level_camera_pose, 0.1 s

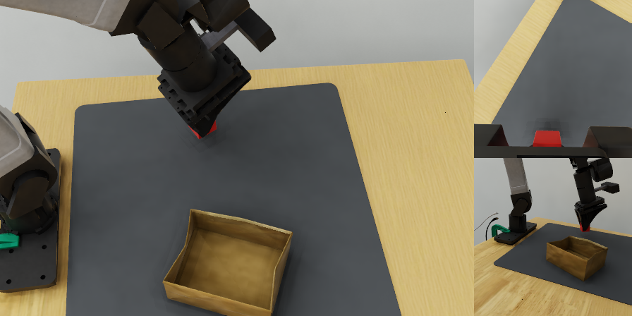R -56 644 495, 31 93 22, 57 0 -82, 27. Camera 683, 0 83 56, 100 0 0
R486661374531593522557500418027

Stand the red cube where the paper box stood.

R484665372527594519556501417021
